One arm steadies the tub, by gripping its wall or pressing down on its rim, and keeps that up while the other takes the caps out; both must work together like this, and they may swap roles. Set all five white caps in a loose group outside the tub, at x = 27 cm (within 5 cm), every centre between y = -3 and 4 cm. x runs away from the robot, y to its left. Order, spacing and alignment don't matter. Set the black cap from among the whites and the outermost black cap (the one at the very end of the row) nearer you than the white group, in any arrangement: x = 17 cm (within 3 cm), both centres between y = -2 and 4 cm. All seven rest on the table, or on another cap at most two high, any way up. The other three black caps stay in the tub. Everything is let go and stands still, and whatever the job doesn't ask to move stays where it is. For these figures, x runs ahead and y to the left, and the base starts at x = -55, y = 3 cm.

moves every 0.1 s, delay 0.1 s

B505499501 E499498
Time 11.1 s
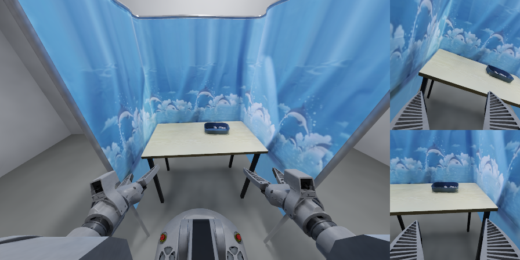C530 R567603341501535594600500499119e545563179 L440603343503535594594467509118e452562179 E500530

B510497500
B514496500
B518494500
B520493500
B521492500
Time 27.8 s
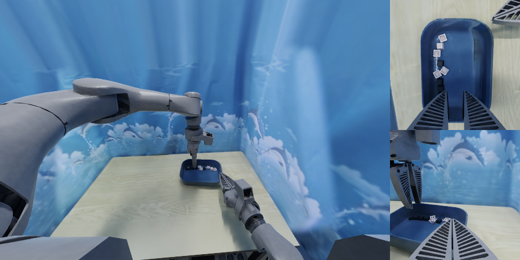C531 R532628349478527594597500523000e554581186 L497630367500600499495499400029e439511324 E500530

hold
hold
R500503501 L516500503502502500500
R500506502 L530500506503503500500
R501506502 L529500505503502500500
R501506502 L529503505503502500500
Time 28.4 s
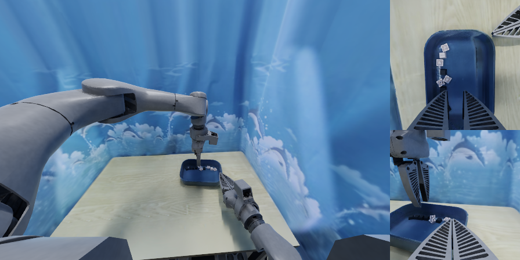C531 R532629349478527594597500523000e554582186 L505629369501600502492502400029e445512325 E500530

R502507502 L532506506503502501500e533501500
R502507502 L529507504503502500500e532500498
R503507502 L528511504502502500500
R503507502 L526515507502502500500
R502506502 L524516505502502500500
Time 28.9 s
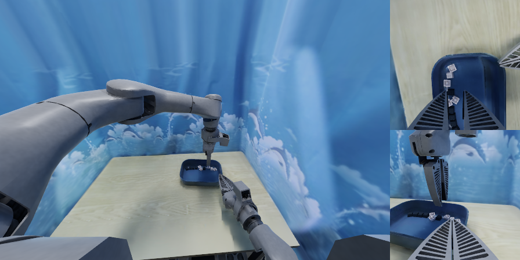C531 R532632350478527594597500523000e555583187 L519632373501600507489507401029e458513325 E500530

R502503501 L513511501
R502503501 L505512501
R502503501 L501516503
R503503501 L500516503
R503502500 L500513502
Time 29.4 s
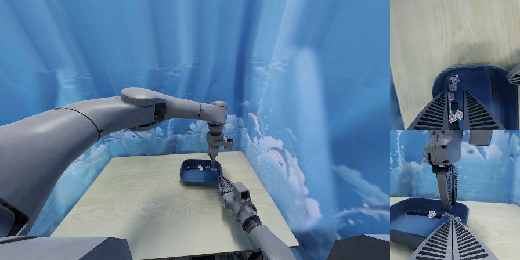C531 R531634350477527594597500523000e555584188 L525639374501600508487508401029e465518324 E500530

R502502500 L500511502
R502502500 L500510501
R502502500 L499508501
R502502501 L499508502
R502502501 L499508502
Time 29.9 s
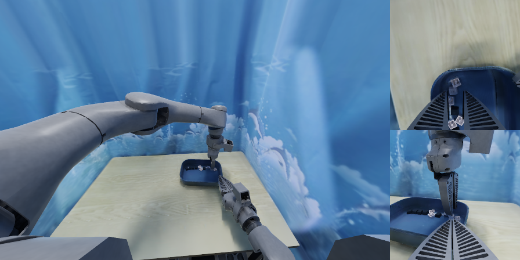C531 R531635350477527594597500523000e555584188 L525643375501600508487508401029e466521324 E500530

R502501501 L500508501
R502501500 L499505501
R502500500 L499503501
R502500500 L499502501
R502500500 L499502500
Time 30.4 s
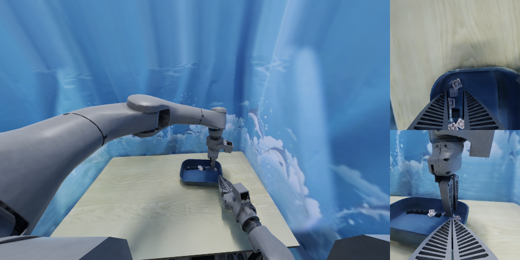C531 R531636350478527594597500523000e555585189 L525645375501600508487508401029e467522324 E500530

L498502500
L498501500
L499501500
hold
R501502500
R500503500
R500504500
R500504500
